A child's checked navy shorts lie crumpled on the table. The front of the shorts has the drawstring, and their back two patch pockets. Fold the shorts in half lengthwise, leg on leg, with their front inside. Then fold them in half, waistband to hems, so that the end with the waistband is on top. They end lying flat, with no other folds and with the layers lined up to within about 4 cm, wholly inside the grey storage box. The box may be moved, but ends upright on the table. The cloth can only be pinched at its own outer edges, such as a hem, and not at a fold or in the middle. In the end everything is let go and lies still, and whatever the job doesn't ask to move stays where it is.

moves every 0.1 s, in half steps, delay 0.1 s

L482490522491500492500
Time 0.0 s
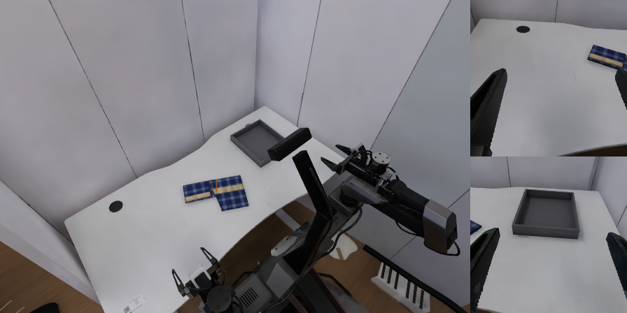C549 R587692425436508576577500564092 L459695324440511579579493561092

L467478543482500484500
L460482553473500479500
L457496558473500479500
L451504561475498480500
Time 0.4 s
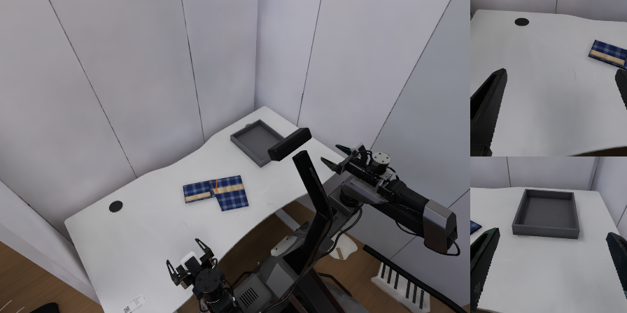C549 R587692425436508576577500564092 L453690332441525577578493562092

L451512561473500479500
L455520566475504480500
L448524562478498482500
L451530561478498482500
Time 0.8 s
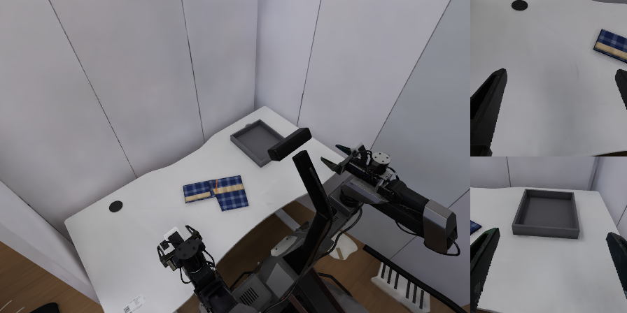C549 R587692425436508576577500564092 L444692343445542572578493563092

L455536562480500483500
L459542564481504486500
L462546561482504487500
L472550560483510490500
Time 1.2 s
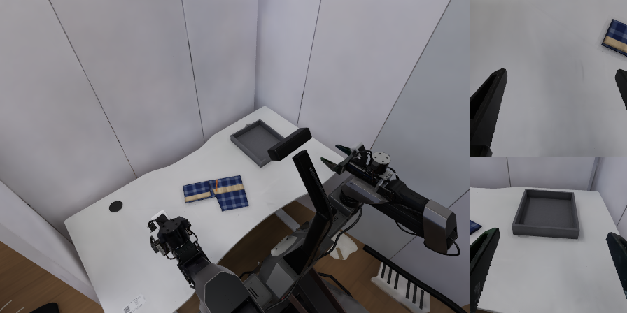C549 R587692425436508576577500564092 L436698353449554567577494563092

L483552562483516490500
L502550562485524493500
L516544562489530498500
L536538555493536500493
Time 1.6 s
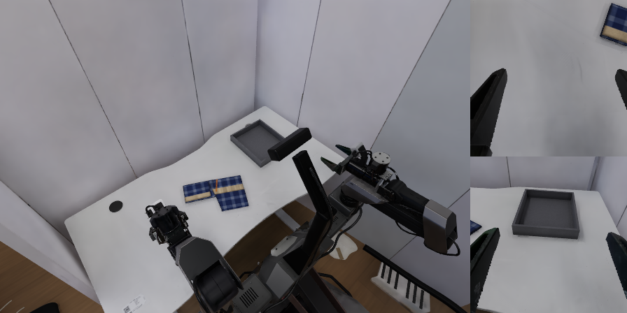C549 R587692425436508576577500564092 L436706364461562568586497551092

L544530551496540502493
L550526549497542505485
L548526548497542505489
L551528547496542502483
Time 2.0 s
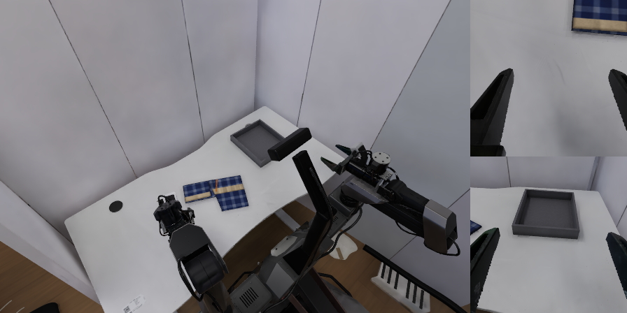C549 R587692425436508576577500564092 L444710373479562576597502525075

L549528546495540504488
L548526548497540505483
L550526549498542503488
L550526549498542503483
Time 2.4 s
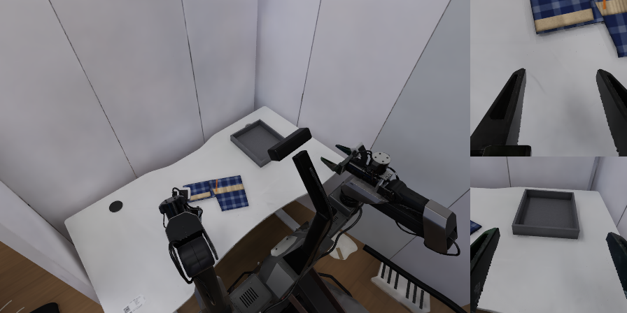C549 R587692425436508576577500564092 L455716382501564577600506493051

L549526546495540504489
L552528546495540504486
L552528546495540504491
L552528546495542504495
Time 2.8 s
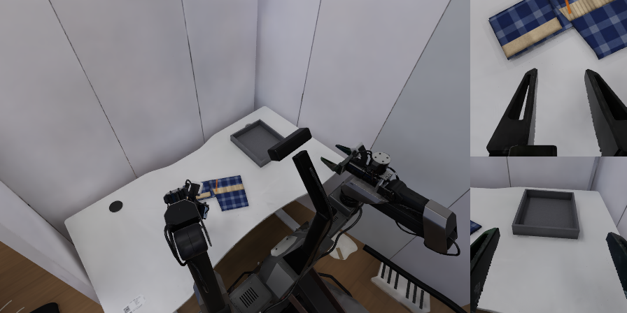C549 R587692425436508576577500564092 L464720391520566573593510466035

L551528547495542504500
L551528547495540504500
L552530546495540504500
L552530546495542504500
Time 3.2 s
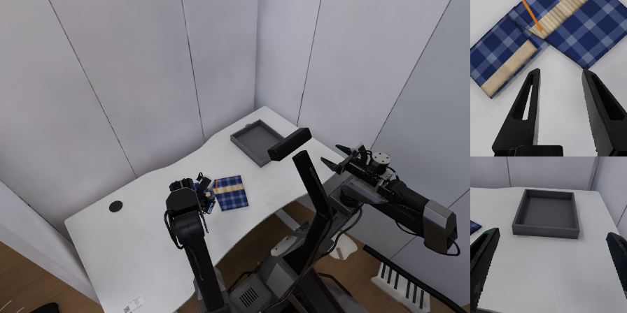C549 R587692425436508576577500564092 L471724398534568565582513444035

L552530546495540504500
L552530546493540503500
L554530545493542503500
L552530546495540504500
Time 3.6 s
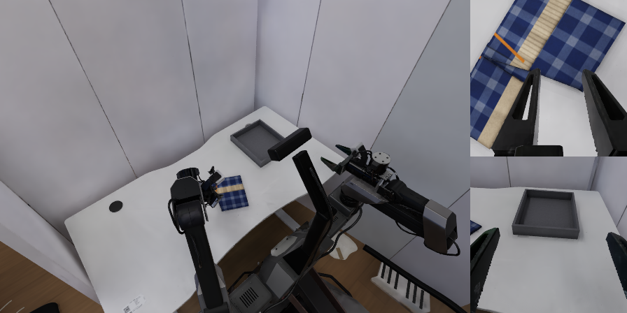C549 R587692425436508576577500564092 L480728406548571551562514422035

L552532546495540504500
L536524529496524502500
L533524527496522500500
L533520523496526502500
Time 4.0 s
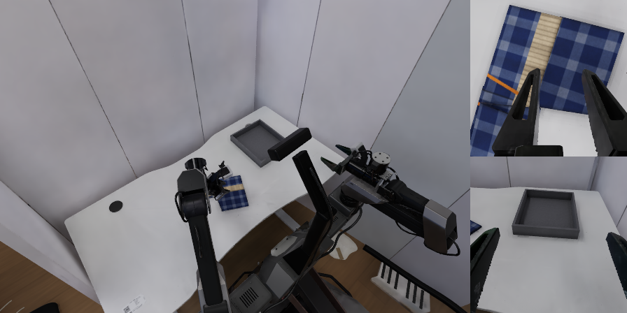C549 R587692425436508576577500564092 L488732412556574537542513410035

L532518532498524503500
L523516516497514501500
L519516514497512501500
L518512513497514501500
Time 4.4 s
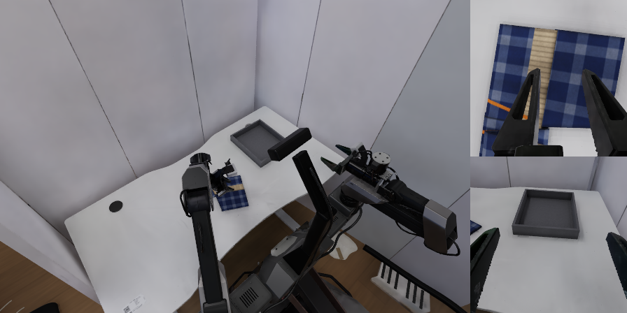C549 R587692425436508576577500564092 L491734415558575530532513406035

L520510517500514500500
L518510513500510500500
L516510512497510501500
L516508512499510502500
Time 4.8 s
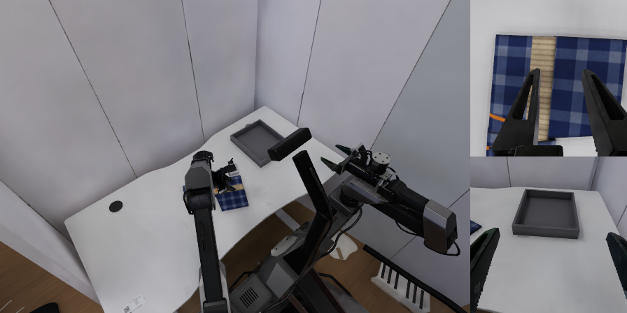C549 R587692425436508576577500564092 L494735418560576525525512404035

L515510514499510502500
L514510508499508502500
L509508505
L506504501
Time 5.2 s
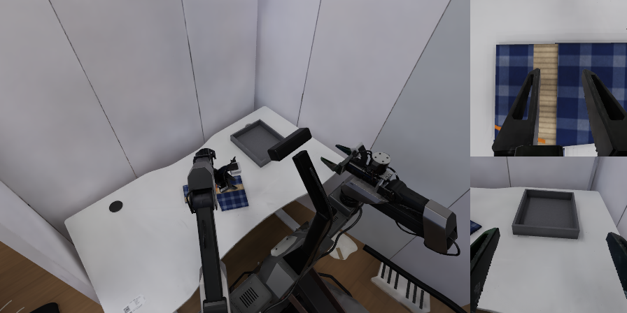C549 R587692425436508576577500564092 L496736419561576522520512403035

hold
hold
hold
hold
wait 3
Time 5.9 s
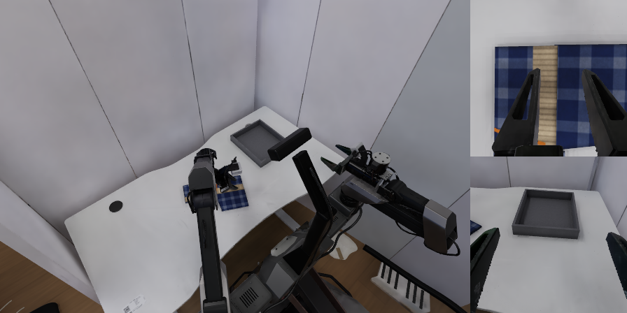C549 R587692425436508576577500564092 L496736420561576522519513403035

hold
L500522512501502498500
L501538522501504498500
L500546519498506499500
L500546512
L499540506
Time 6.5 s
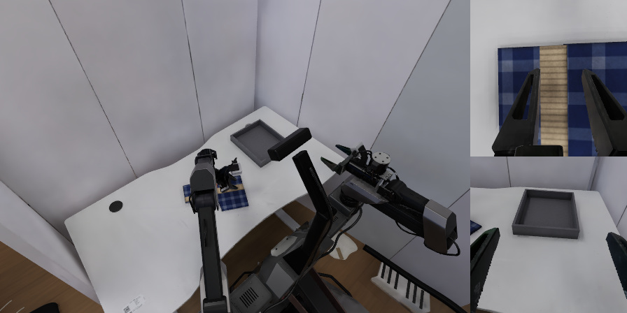C549 R587692425436508576577500564092 L496743423561576520516513402035

L499532502
L499522502
L499516502
L500516500
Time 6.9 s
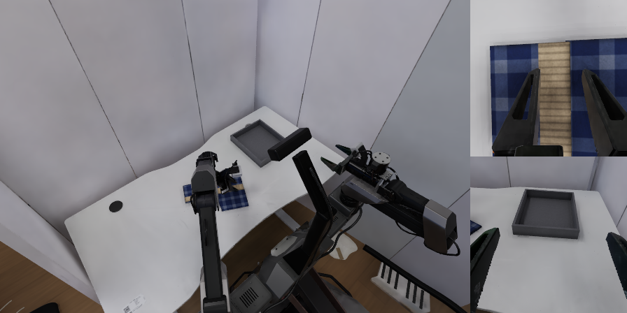C549 R587692425436508576577500564092 L496747424561576520516513402035

L498516499
L498516499
L498516499
L498510499
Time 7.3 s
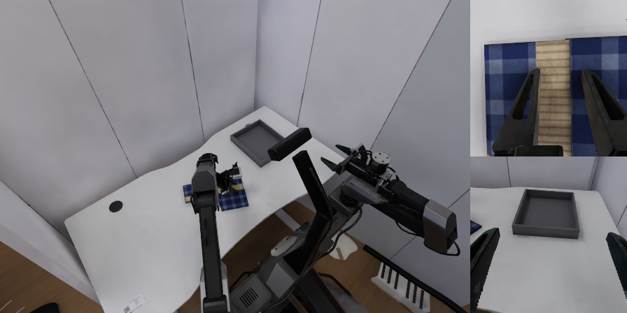C549 R587692425436508576577500564092 L497750423561576520516513402035

L497506501
hold
L497500501501500498465
L497502501501500498465
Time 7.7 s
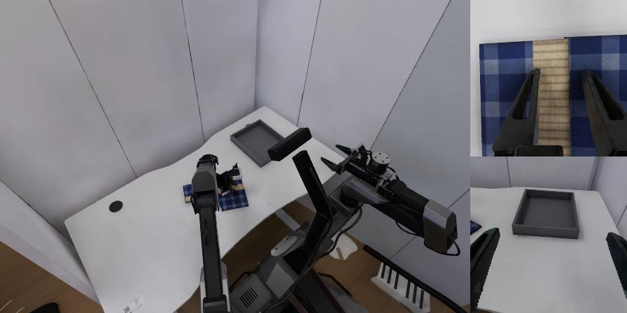C549 R587692425436508576577500564092 L497750423562576520516512402016

L497500501501500498479
L496500502503500499489
L497500501502498501489
L498500499500498500489
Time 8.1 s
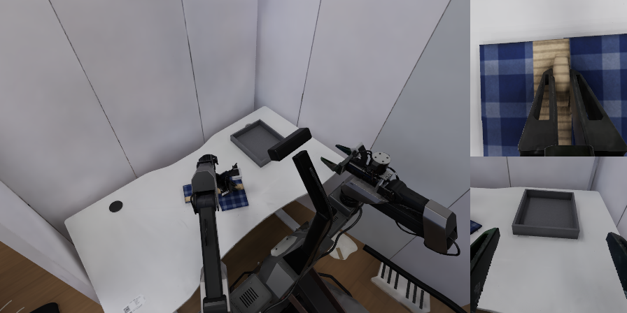C549 R587692425436508576577500564092 L497750424562576521516514402012

hold
hold
hold
hold
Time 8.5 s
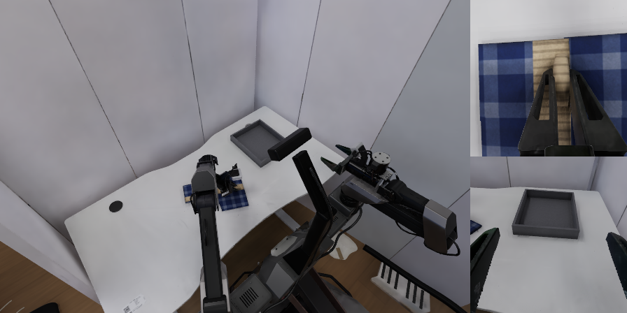C549 R587692425436508576577500564092 L497750423562576521516514402012

hold
hold
L492456502502498492490
L483412501507494485490
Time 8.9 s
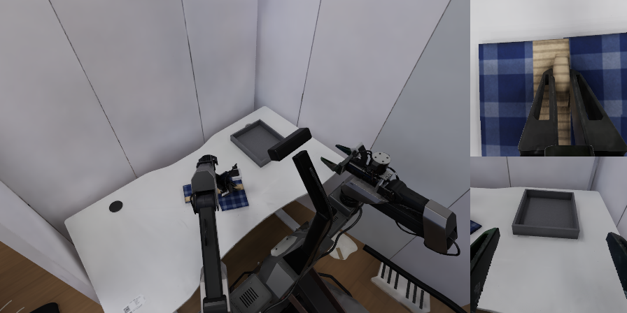C549 R587692425436508576577500564092 L496749423563575520516513402012

L463392499508484479490
L448390494506476478490
L432404484505472477490
L427408481503468476490
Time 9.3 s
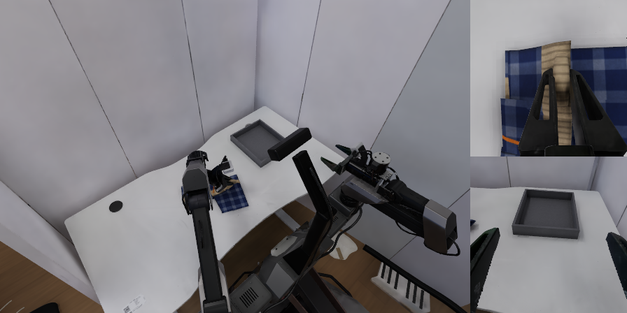C549 R587692425436508576577500564092 L489731421571564531531511406011

L422410474501466475490
L424410470503468476490
L423412465505468477490
L424412463505466477490
